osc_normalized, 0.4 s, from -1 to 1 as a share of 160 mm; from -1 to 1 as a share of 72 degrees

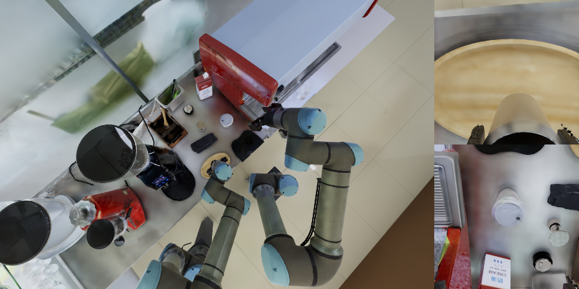R 373 -390 441, 48 -1 -87, -1 100 -1, 88. L 355 -120 107, 21 -1 -98, 5 100 0, 58. Camera 297 -80 1177, 13 -12 -98, -67 -74 0

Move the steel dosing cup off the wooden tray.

[0.000, 0.000, 0.000, 0.000, 0.000, 0.000, -1.00, 0.209, 0.123, -0.001, -0.001, 0.000, 0.135, 0.59]
